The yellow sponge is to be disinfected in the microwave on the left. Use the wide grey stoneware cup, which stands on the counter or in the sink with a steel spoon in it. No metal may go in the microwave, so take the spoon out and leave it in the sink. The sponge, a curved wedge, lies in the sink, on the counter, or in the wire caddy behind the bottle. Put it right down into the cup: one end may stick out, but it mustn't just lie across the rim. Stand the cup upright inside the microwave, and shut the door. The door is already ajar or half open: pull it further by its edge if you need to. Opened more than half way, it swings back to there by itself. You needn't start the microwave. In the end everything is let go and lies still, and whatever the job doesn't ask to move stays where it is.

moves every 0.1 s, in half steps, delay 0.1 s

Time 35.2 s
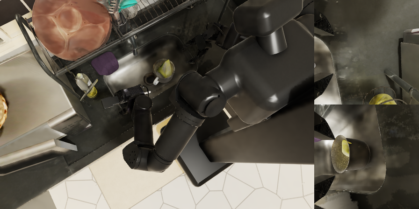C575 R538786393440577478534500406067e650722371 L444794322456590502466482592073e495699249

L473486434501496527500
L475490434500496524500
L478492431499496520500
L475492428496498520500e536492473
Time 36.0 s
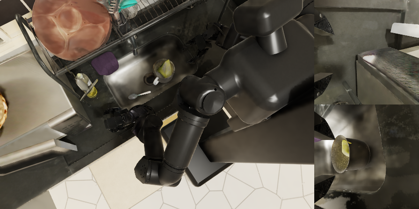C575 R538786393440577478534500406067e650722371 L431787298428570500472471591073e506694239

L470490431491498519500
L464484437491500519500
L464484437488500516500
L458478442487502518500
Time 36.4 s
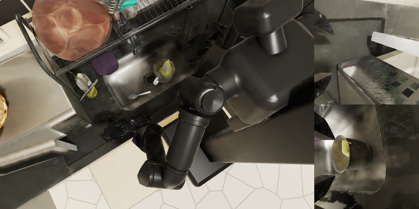C575 R538786393440577478534500406067e650722371 L424784286420560496475473593073e507692237

L455476445487504518500
L454472449484504515500
L451470452483506514500
L447468457483508514500e495488493
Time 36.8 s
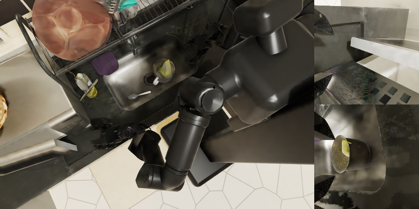C575 R538786393440577478534500406067e650722371 L415778276413549494482480596073e506690236

L450468460481508513500e497488495
L470480471489502506500
L467478477486504507500
L454470474482508508500
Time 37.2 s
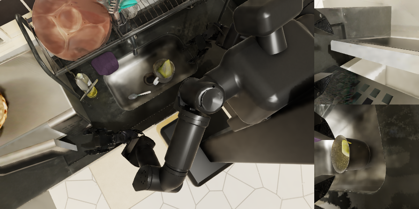C575 R538786393440577478534500406068e650722371 L407773271410543493487489599073e504688236

L450466472479508509500
L454470476481506507500
L475484486489504504500
L490494494
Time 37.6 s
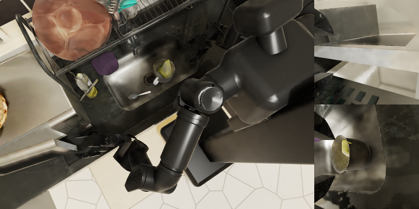C575 R538786393440577478534500406068e650722371 L399767267408537492492500600073e500685236

hold
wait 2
L480502493
L459502489
L448498487
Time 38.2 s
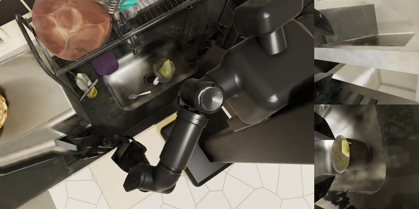C575 R538786393440577478534500406068e650722371 L395768265408538493492501600073e499684237

L445496487
L455496479
L463496473
L487500463502496501500
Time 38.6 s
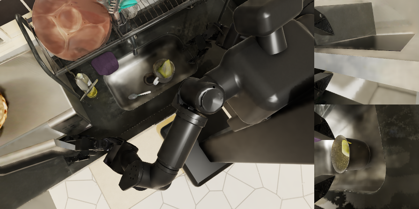C575 R538786393440577478534500406068e650722371 L387768261408538493492500600073e497685238

L503498457e519504490
L514502444
L517502428
L520502419498500499500
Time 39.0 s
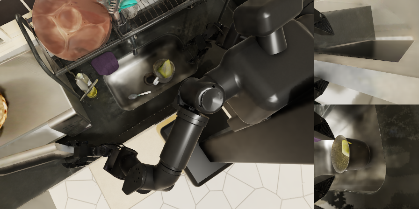C575 R538786393440577478534500406068e650722371 L388768253407537493492499600074e500685236

L520502419
L517502417497500500500
L515502418
L511502417500500500500
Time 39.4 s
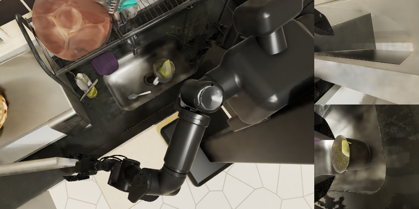C575 R538786393440577478534500406068e650722371 L390768239407537495494500600074e504684234

L507502419
L504502416497500500500
L501500422
L502502449
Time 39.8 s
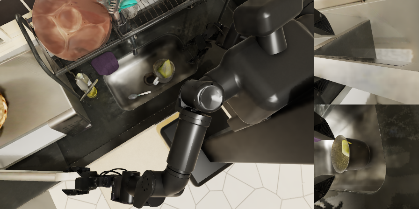C575 R538786393440577478534500406068e650722371 L391768224407537497496500600074e507684233

L498502459e511514502
L496502462
L497498455502498501500
L499498465
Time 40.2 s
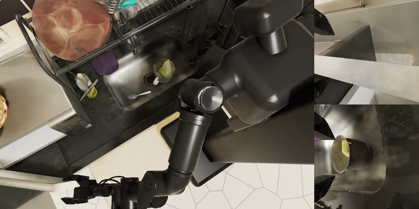C575 R538786393440577478534500406068e650722371 L390768217407537497497500600074e507686234

L498500472
L500500476
L500500479
L500502482500500500500
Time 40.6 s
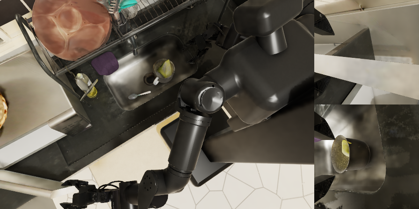C575 R538786393440577478534500406068e650722371 L390768213407537497497500600074e507688234

L499502480
L499502480
L500502484
L501502493
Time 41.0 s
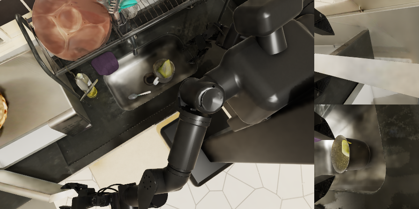C575 R538786393440577478534500406068e650722371 L389768209407537497497500600074e507689235

hold
hold
hold
L524502505501502498471
L545500512501504498471
